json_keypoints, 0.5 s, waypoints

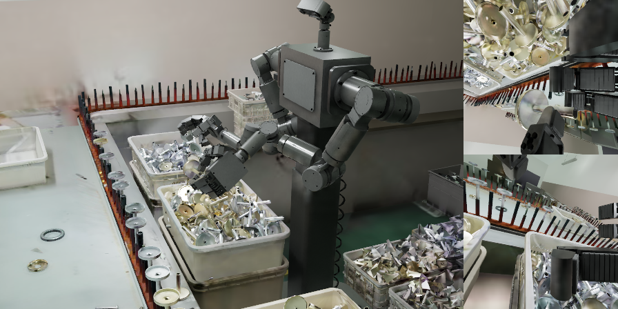R 365 -429 268, 93 1 -35, 9 96 28, 124, tips -60 -28 152, -103 -170 146, -78 -190 142, -6 -90 64. L 471 46 289, 37 -90 -23, 50 41 -76, 0, tips -58 95 114, -56 114 112, -22 94 85, -11 105 32. Camera 940 1680 986, -32 -88 -34, -94 34 0
{"right": {"points": [253.2, -430.6, 311.0, 358.7, -498.0, 248.6, 372.0, -360.2, 288.3], "thumb": [-60.3, -28.3, 151.8], "index": [-102.9, -169.6, 145.9], "middle": [-78.5, -190.0, 142.2], "ring": [-5.6, -90.1, 63.9]}, "left": {"points": [426.0, 153.6, 317.4, 475.5, 49.8, 281.8, 465.5, 41.7, 297.1], "thumb": [-57.5, 95.3, 114.4], "index": [-56.3, 113.6, 112.4], "middle": [-21.8, 94.4, 85.3], "ring": [-11.1, 104.7, 31.9]}}

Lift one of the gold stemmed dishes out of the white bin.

{"right": {"points": [252.1, -429.9, 308.3, 357.7, -497.3, 245.9, 370.9, -359.5, 285.6], "middle": [-78.6, -190.2, 142.2]}, "left": {"points": [418.3, 147.2, 302.0, 480.3, 45.1, 286.9, 470.8, 38.9, 303.4], "thumb": [-57.7, 95.2, 114.8], "index": [-56.1, 113.2, 112.1], "middle": [-21.8, 94.0, 84.7], "ring": [-11.0, 104.7, 32.3]}}
